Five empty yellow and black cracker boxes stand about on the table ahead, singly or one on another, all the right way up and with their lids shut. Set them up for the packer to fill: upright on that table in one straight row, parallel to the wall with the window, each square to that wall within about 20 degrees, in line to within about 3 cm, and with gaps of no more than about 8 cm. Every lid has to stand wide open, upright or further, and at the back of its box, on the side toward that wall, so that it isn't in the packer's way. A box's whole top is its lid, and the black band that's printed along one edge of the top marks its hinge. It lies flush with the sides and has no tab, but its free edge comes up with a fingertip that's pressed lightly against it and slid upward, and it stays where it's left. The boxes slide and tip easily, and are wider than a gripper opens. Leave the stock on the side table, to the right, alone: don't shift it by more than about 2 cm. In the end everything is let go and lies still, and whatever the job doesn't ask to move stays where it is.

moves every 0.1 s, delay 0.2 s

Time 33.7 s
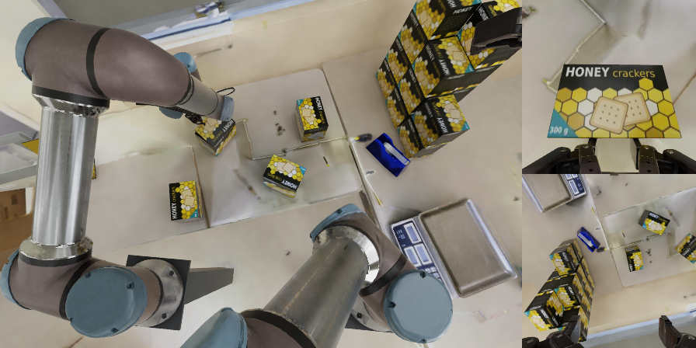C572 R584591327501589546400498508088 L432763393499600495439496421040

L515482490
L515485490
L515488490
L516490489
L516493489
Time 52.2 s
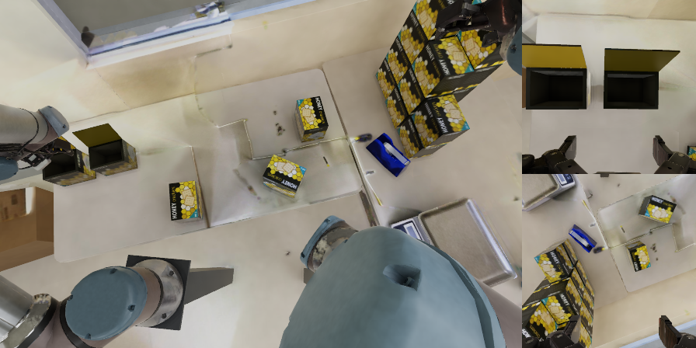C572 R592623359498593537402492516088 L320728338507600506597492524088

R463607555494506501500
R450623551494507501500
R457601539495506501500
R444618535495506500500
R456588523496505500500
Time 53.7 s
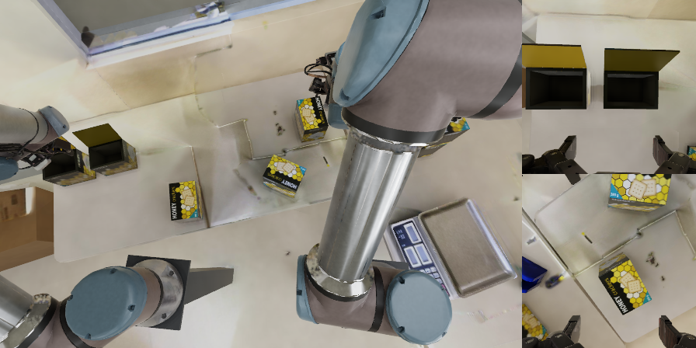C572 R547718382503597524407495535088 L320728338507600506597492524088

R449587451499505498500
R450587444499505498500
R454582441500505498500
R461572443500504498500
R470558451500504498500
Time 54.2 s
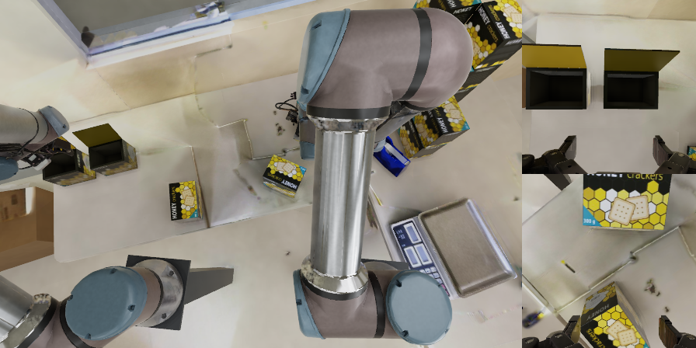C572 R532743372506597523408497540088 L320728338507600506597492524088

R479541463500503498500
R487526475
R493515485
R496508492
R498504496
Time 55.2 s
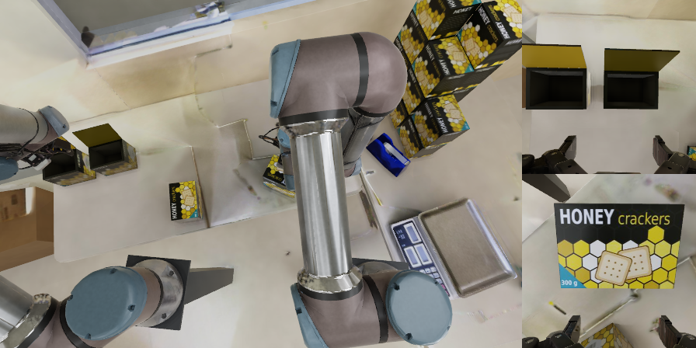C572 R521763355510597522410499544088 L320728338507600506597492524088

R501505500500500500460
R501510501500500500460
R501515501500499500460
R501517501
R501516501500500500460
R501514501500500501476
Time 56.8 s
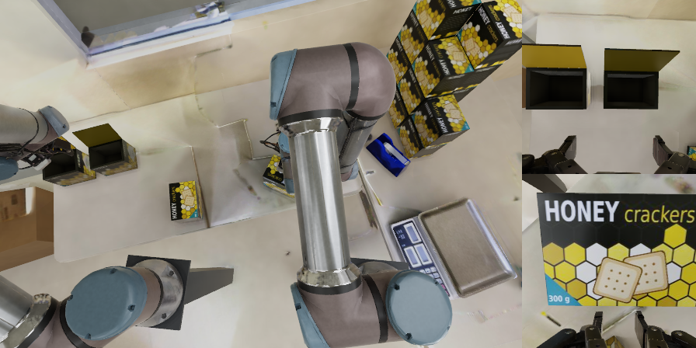C572 R522774355510597522410499544040 L320728338507600506597492524088

R494500488
R494494487
R494489487
R494485488
R494476490498500502500
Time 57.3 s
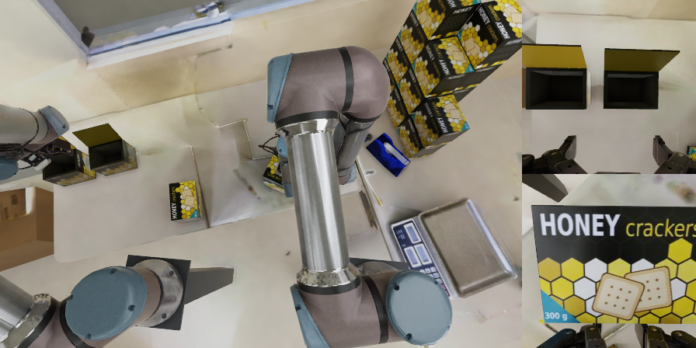C572 R520775352510597522410499544040 L320728338507600506597492524088

R495470490495500503500
R494465488488500506500
R493461485482500508500
R492459481478500510500
R490458477475500512500
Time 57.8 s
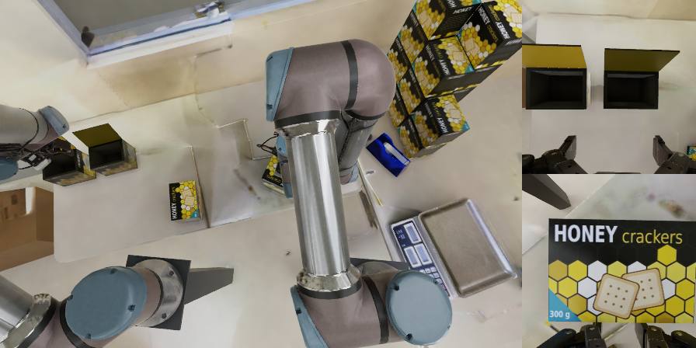C572 R519769349507598517410499544040 L320728338507600506597492524088

R490463477480500510500
R490469478485500507500
R491475480491500505500
R492480482495500503500
R492484484
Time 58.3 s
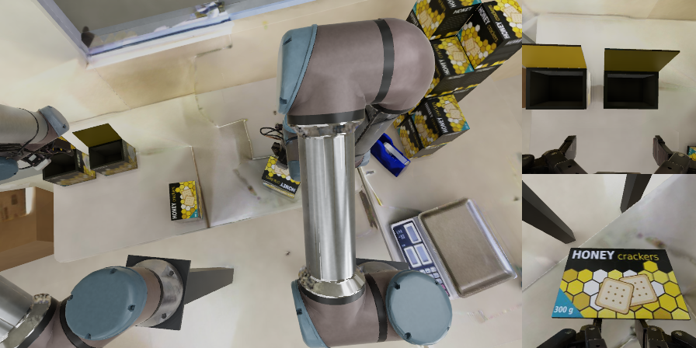C572 R516758342497600496410499544040 L320728338507600506597492524088

R492486484
R491489484
R491491483
R491494483
R491495483
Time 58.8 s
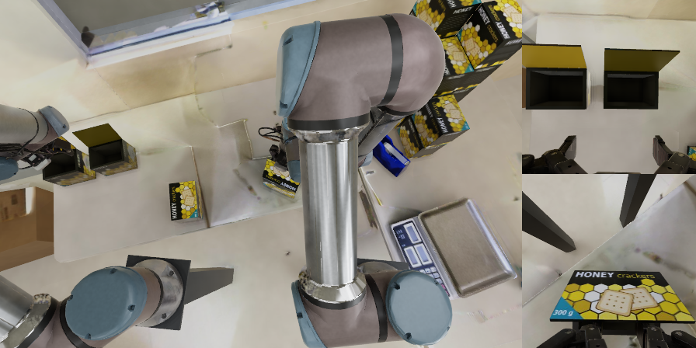C572 R513753337496600493410499544040 L320728338507600506597492524088

R491497482
R491498482
R493498487
R493499487
R493499488
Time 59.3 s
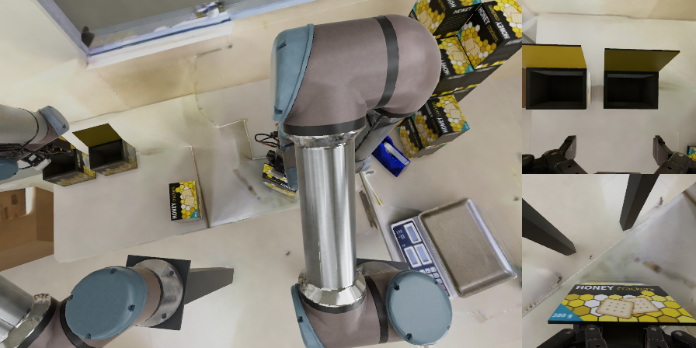C572 R511752331496600493410499544040 L320728338507600506597492524088

R494499489
R494499489
R494498490
R494498490
R495498491
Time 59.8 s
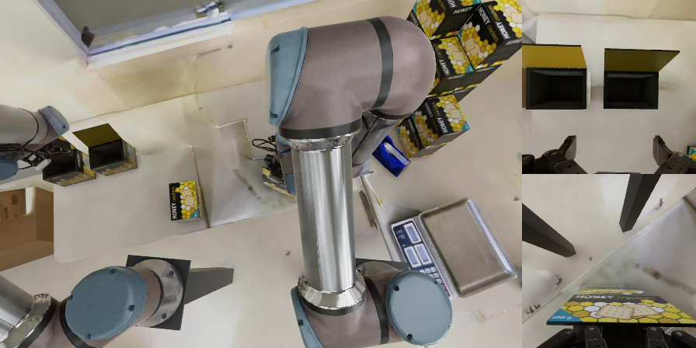C572 R509752328496600493410499544040 L320728338507600506597492524088

R495494491
R494490490
R494487489
R493484488
R495487491
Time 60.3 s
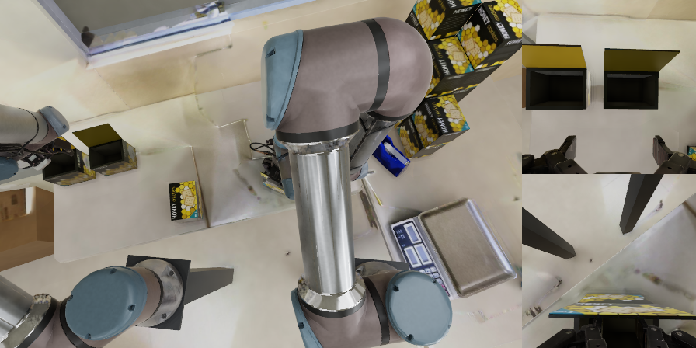C572 R508751325496600493410499544040 L320728338507600506597492524088

R496490494
R498494497
R499496498
R499498499
hold
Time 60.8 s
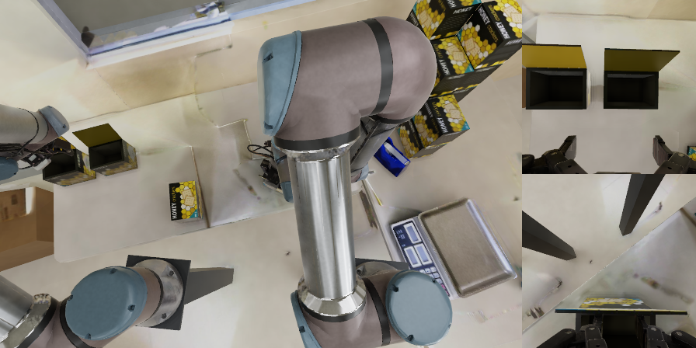C572 R506748322496600493410499544040 L320728338507600506597492524088

R497503508501500499500
R492516527502500499500
R486531551504500498500
R480546569505500497500
R477553576506500497500
R479548566505500497500
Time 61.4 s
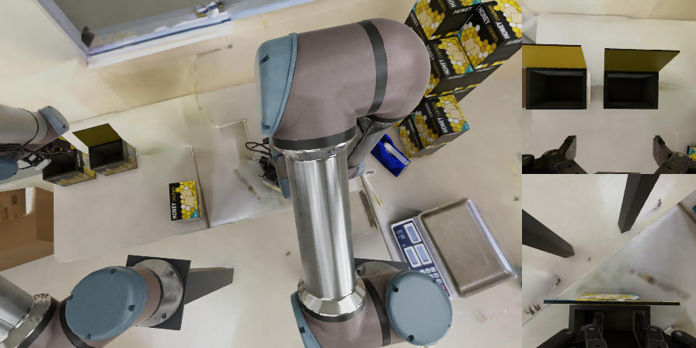C572 R505750326496600494410499544040 L320728338507600506597492524088

R485535547504500498500
R491523529
R495513515
R498507507
R500504503
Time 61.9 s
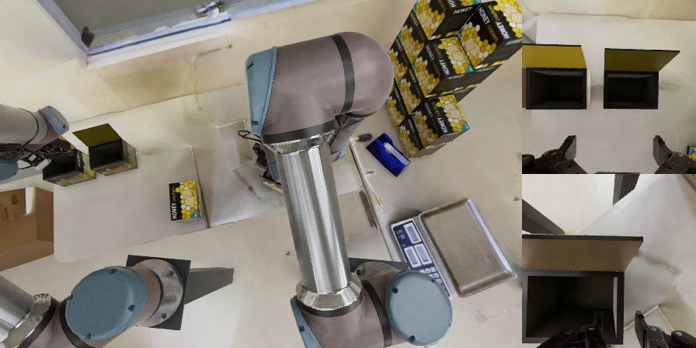C572 R499763345499600500410499544040 L320728338507600506597492524088

R500503501
R501502500
hold
hold
hold
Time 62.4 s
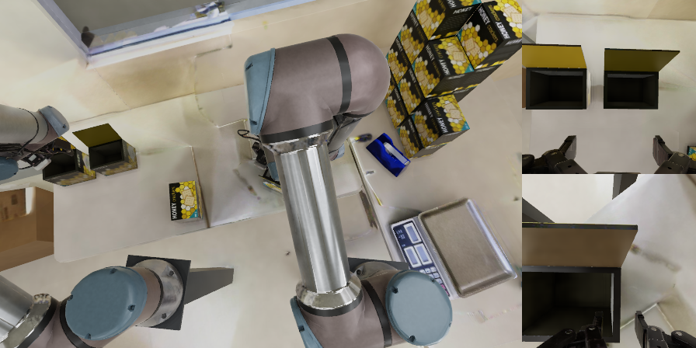C572 R499764346499600500410499544040 L320728338507600506597492524088

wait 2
R499504499
R499509498
R499514498
R498517499
R498516500
R498515500
R499513500
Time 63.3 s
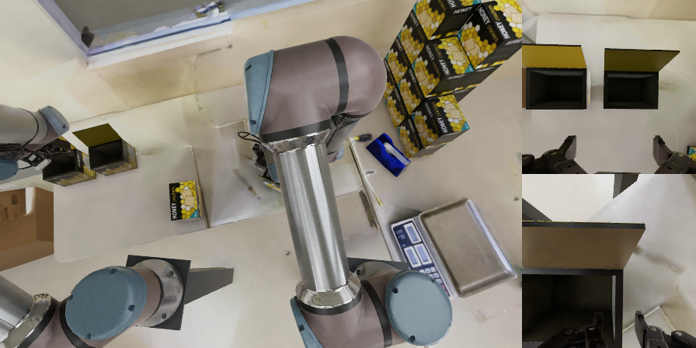C572 R499767346499600500410499544040 L320728338507600506597492524088

R499511500
R499510500
R499509501
R499511501
R499513501
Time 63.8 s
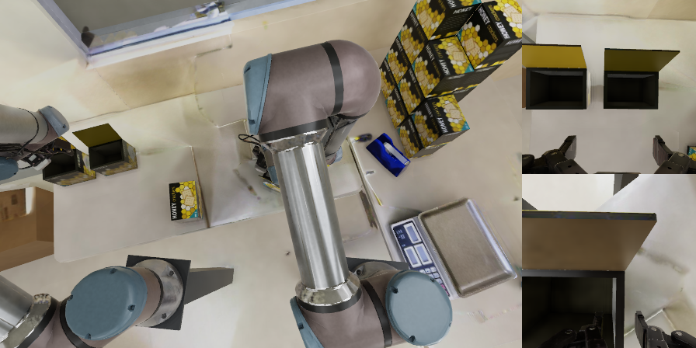C572 R499771345499600500410499544040 L320728338507600506597492524088

R499510501500501500460
R499507501500501500460
R499503501500501500460
hold
R499499500500500500468
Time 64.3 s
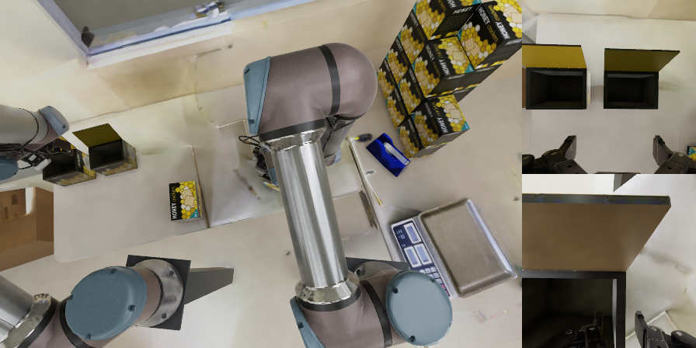C572 R499774346499600500410499544040 L320728338507600506597492524088

R499498500500500500485
R499498500
R499498500
R499482500500503500500
R499466501500506500496
R499448501500513500496
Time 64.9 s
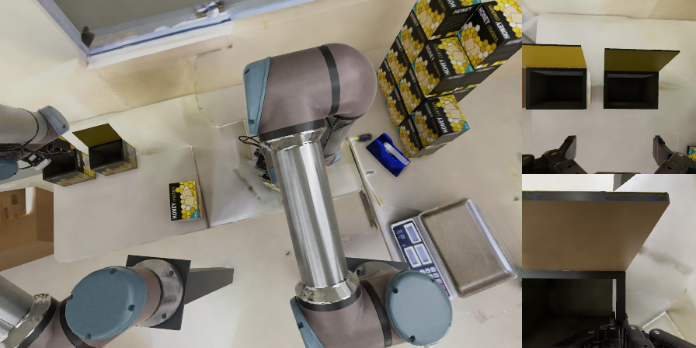C572 R499774345499600499410499544005 L320728338507600506597492524088

R499435501500520500496
R499446501500517500496
R500461501500513500496
R500477500500508500496
R500488500500504500496
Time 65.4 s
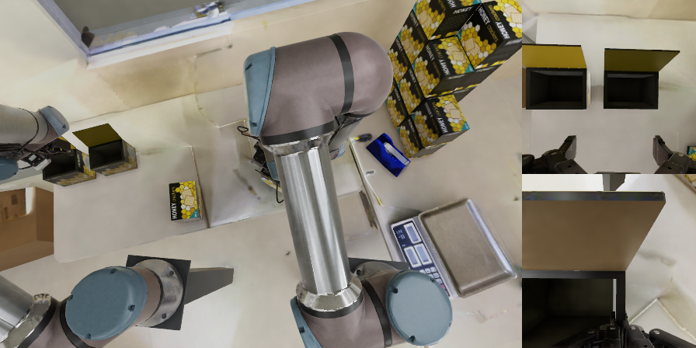C572 R499760346499600499417500556005 L320728338507600506597492524088

R500494501
R500497501
hold
hold
hold
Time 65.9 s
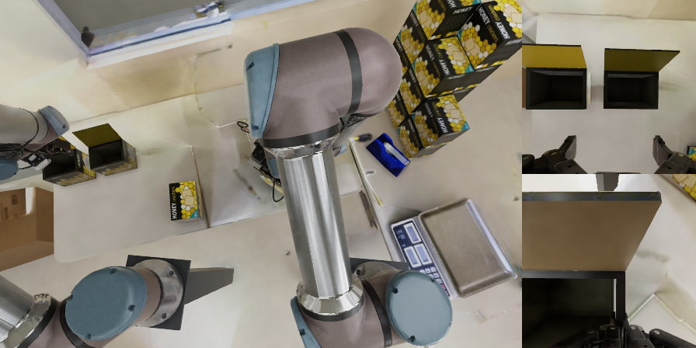C572 R499756346499600499420500560005 L320728338507600506597492524088

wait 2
R499501501
R498502502500502500496
R496503504500504500496
R494504506500507500496
R492506508500510500496
R489507511500514500495
R486508514500517500495
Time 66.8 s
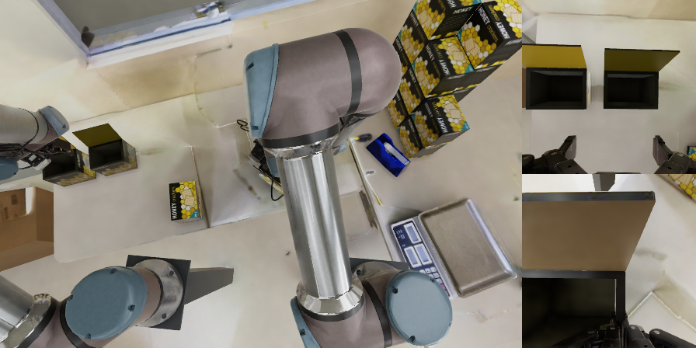C572 R498756347499600500422499562005 L320728338507600506597492524088

R484509516499520500495
R481510519499523500495
R479511520499526500495
R476511522499528500495
R474512523499531500495
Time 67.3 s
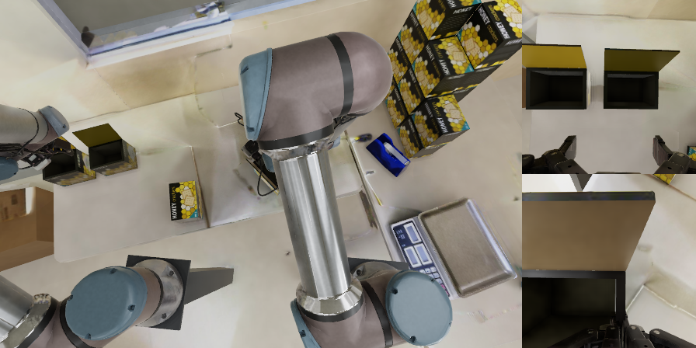C572 R494758352499600500434499575005 L320728338507600506597492524088

R472512525499533500495
R470512526499534500495
R468513526499536500495
R467513526499537500495
R465513526499538500495
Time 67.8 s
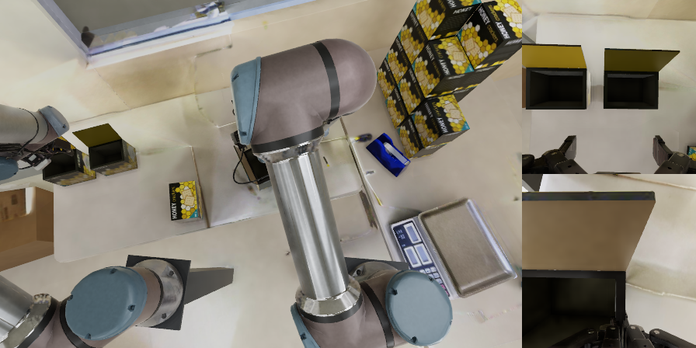C572 R486761359499600500462500592005 L320728338507600506597492524088

R464512526499539500495
R463512525499540500495
R462512525499541500495
R461511524499541500495
R460511523499541500495
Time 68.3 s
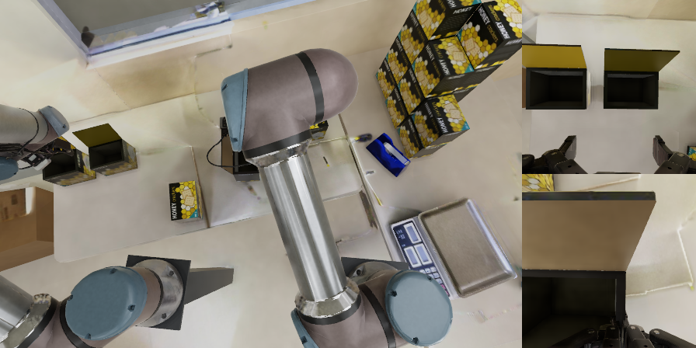C572 R476765368499600499501501600005 L320728338507600506597492524088

R460510521499541501495
R460510520499540501495
R460509519499540501495
R461508517499539500495
R461508516499538500495
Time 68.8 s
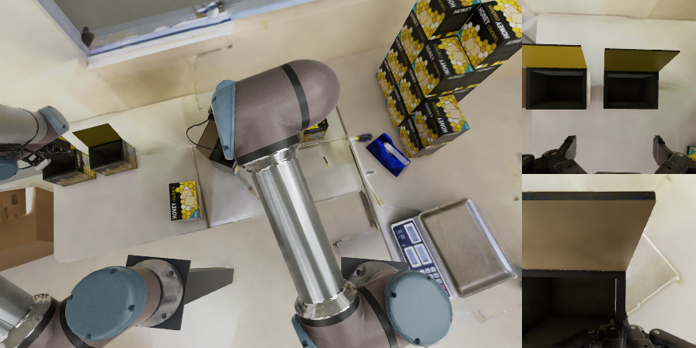C572 R465767375498600500542501591005 L320728338507600506597492524088

R462507514499537500495
R464507513499535500495
R466506512499534500495
R468505510499532500495
R470505509499530500495
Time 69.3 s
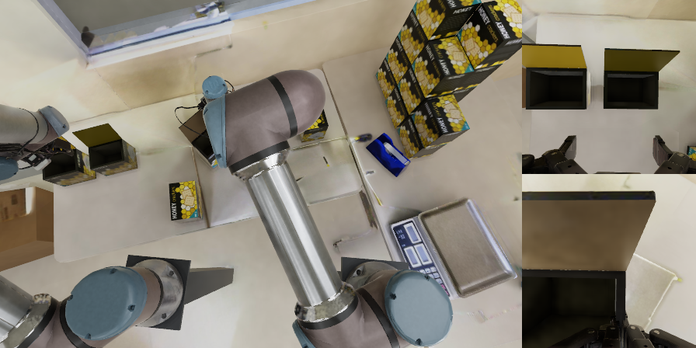C572 R453769381497600500574502567005 L320728338507600506597492524088

R472504507499527500495
R474504506499525500495
R477504505499522500495
R480503504499519500495
R483503502500516500495
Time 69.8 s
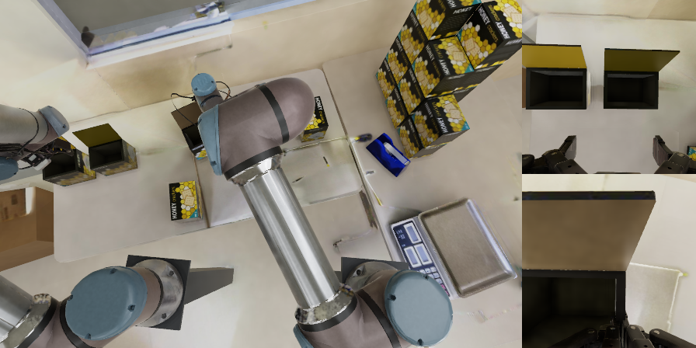C572 R445770384497600500590503544005 L320728338507600506597492524088

R487502501500512500495
R490502500500509500495
R494502500500506500495
R496502499500503500495
R498502499
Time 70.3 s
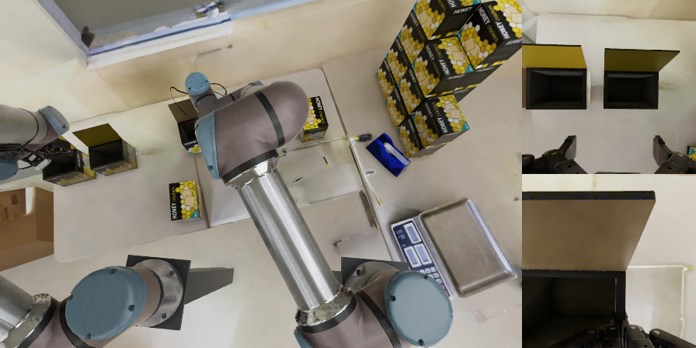C572 R440771385497600500596503528005 L320728338507600506597492524088

R499502499
R499502499
R499502499
hold
hold
hold
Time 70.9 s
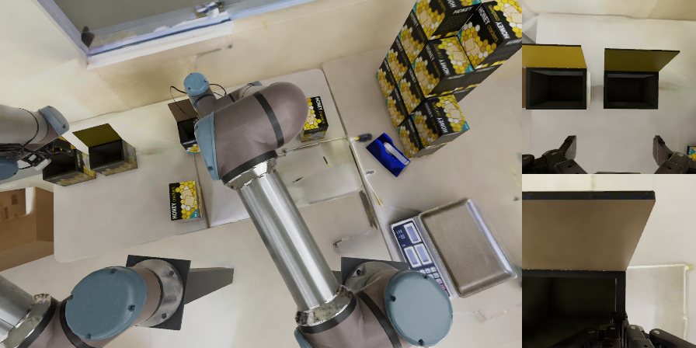C572 R439771385497600500597503525005 L320728338507600506597492524088

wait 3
R500504500
R499508500
R499508500500500500535
R499506500500500500535
R499504500500500500535
R500502500500500500535
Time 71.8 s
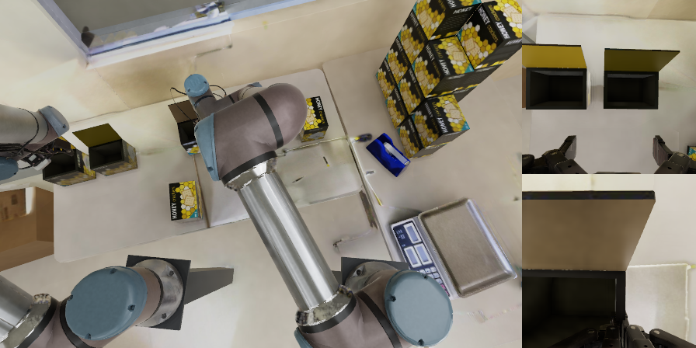C572 R439773385497600500597503525005 L320728338507600506597492524088

R500501500500500500529
R500501500500500500513
hold
hold
hold
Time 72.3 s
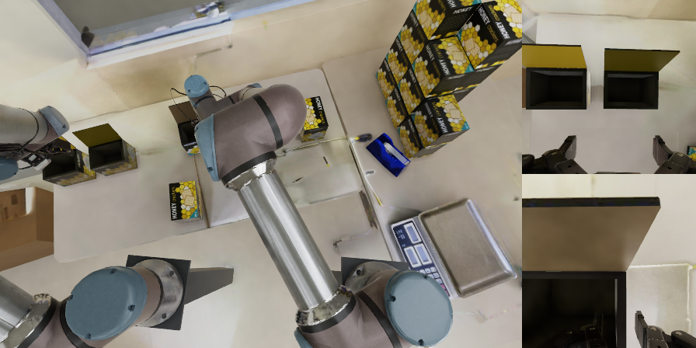C572 R439773385497600500597503525040 L320728338507600506597492524088

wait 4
R500487500
R500476500
R505462500500503500500
R509450502500506500500
R521444503499513500500
R532441506499519500500
R539439507499523500500
R544439508499526500500
